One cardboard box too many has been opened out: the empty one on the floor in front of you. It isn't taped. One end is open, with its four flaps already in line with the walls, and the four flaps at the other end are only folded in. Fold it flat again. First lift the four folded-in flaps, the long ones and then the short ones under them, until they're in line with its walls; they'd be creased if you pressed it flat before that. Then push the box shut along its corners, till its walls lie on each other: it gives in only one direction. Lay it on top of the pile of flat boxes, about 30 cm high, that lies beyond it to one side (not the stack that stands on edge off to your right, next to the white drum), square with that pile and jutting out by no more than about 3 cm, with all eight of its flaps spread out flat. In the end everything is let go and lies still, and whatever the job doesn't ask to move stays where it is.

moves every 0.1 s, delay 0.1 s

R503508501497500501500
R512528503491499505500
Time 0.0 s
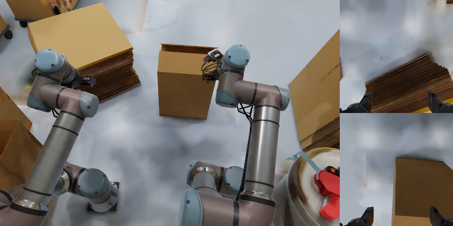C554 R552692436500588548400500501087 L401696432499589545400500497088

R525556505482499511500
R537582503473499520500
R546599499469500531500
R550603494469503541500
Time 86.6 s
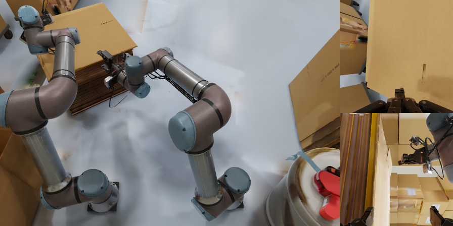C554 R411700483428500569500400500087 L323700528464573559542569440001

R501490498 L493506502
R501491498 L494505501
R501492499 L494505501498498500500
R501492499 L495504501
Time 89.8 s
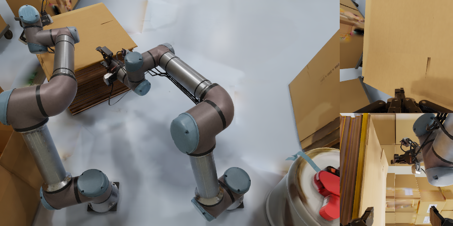C554 R412693481428500569501400500087 L318704529461574554544567440001

L500509500
L500508500
L500508500499499500500
L500507500
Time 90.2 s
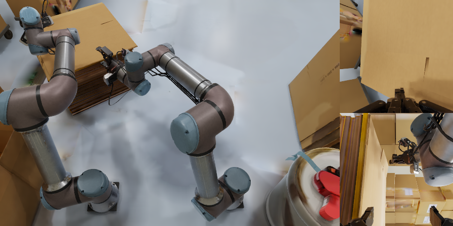C554 R412693481428500569501400500087 L318706529461574554544567440001

L500506500
L501506500
L501506500
L502506500
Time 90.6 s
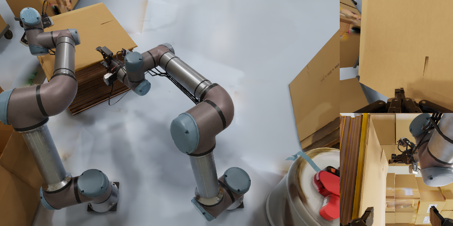C554 R412693481428500569501400500087 L317707529461575553544566440001

L502506501
L502505501
L502505501
L502505501
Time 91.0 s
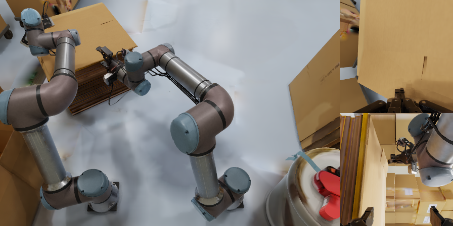C554 R412693481428500569501400500087 L318708529461575553544566440001

L502505501
L501505501
L501505501
L501504500
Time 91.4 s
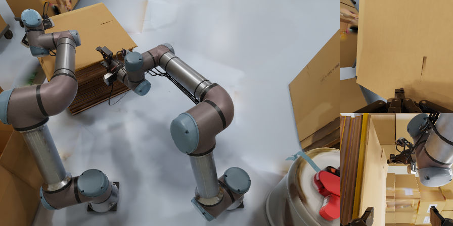C554 R412693481428500569500400500087 L318709529461575553544566440001

L501503500
L502502500
hold
hold
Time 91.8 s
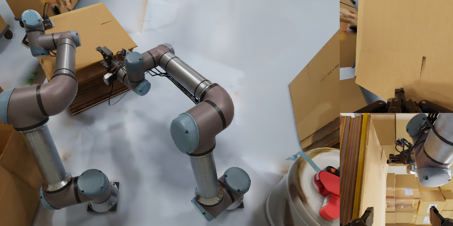C554 R412693481428500569500400500087 L318710529461575553544566440001

hold
hold
L501500500
L500501500
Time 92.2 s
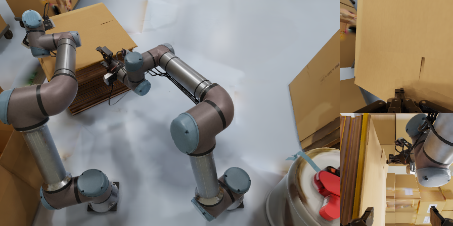C554 R412693481428500569500400500087 L318710529461575553544566439001

L500502500
L500502500
L500503500
L499503500
L499504500
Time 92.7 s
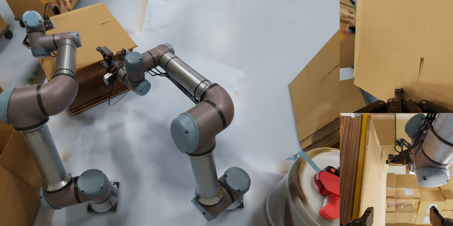C554 R412693481428500569500400500087 L318711529461575553544566439001

L499504500
L499505500
L499505500
L499505500
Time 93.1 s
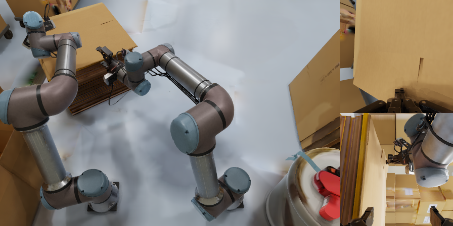C554 R412693481428500569500400500087 L318711529461575553544566440001

L499506500
L499506500
L499506500
L499506500
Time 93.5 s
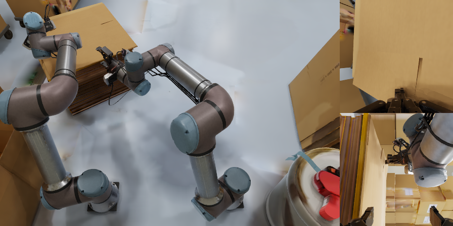C554 R412693481428500569500400500087 L318712529461575554544566440001

L499506500
L499505500
L499504500
L499503500
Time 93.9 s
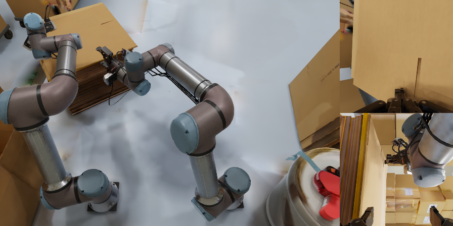C554 R412693481428500569500400500087 L318713529461575554544566440001

L499503500
L499502500
hold
hold
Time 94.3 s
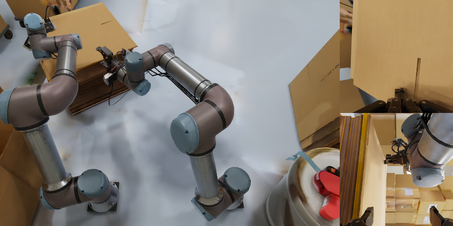C554 R412693481428500569500400500087 L318714529461575553544566440001

hold
hold
L505482495500500501540
L510463490500500501540
L520449480500500501540
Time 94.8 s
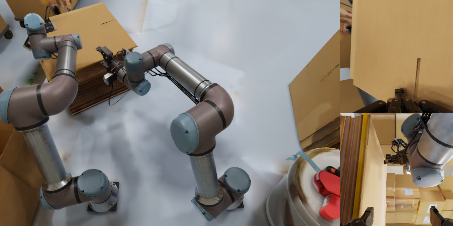C554 R412693481428500569500400500087 L318713529461575553544566439001

L530438473501500500540
L536437467501500500540
L540438462501500500540
L542440460501500500540
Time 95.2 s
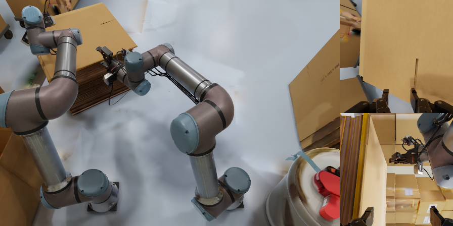C554 R412693481428500569500400500087 L324701524460575553544566439039

L543440459501500500540
L534454468500500500540
L524468478500500500534
L514481487500500500520
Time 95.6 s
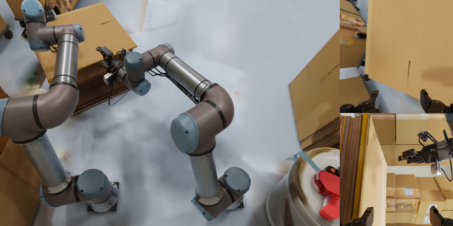C554 R412693481428500569500400500087 L333687515460575553544566439074

L508489494500500500509
L504494497500500500506
L503496498
L502496499
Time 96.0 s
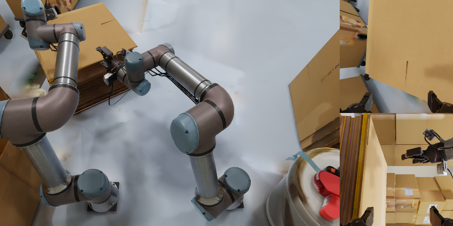C554 R412693481428500569500400500087 L335685512461575553544566439088

L501497500
hold
hold
hold
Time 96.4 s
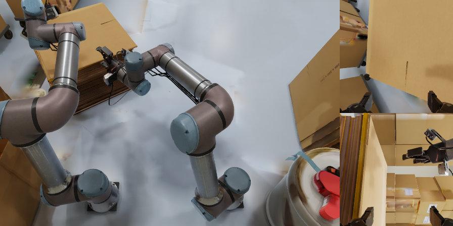C554 R412693481428500569500400500087 L336684512460575553544566439088

hold
hold
hold
hold
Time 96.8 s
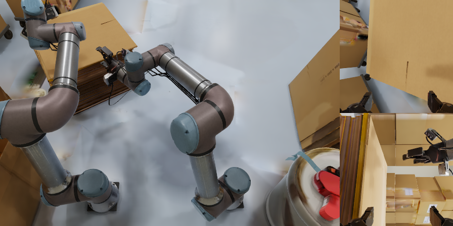C554 R412693481428500569500400500087 L336683512460575553544566439088

hold
hold
hold
hold
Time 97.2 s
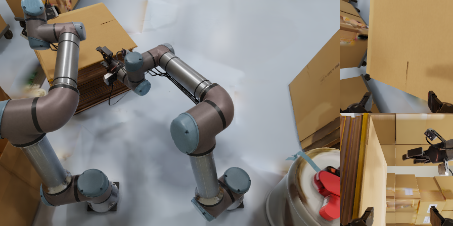C554 R412693481428500569500400500087 L336684512460575553544566439088

hold
hold
hold
hold
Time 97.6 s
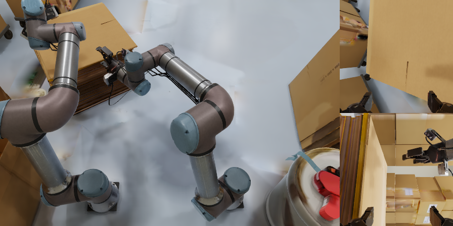C554 R412693481428500569500400500087 L336684512460575553544566439088

done
